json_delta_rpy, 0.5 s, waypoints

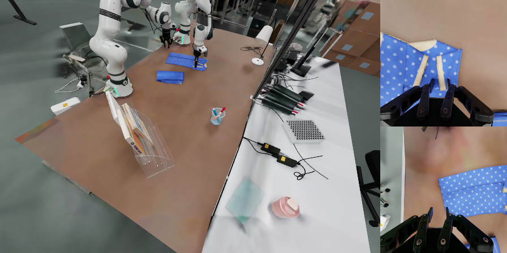R 7 127 115, 0 0 -100, 99 12 0, 40. L 339 144 20, 0 0 -100, 39 -92 0, 37. Camera 857 -1154 869, -20 55 -81, 89 45 9

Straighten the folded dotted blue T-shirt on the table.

{"right": {"position": {"x": 0.0, "y": -0.1, "z": 0.0}, "grip": 0.47}, "left": {"position": {"x": -0.7, "y": 1.6, "z": 4.3}, "rotation": {"roll": 0.1, "pitch": -0.1, "yaw": 0.0}, "grip": 0.00}}
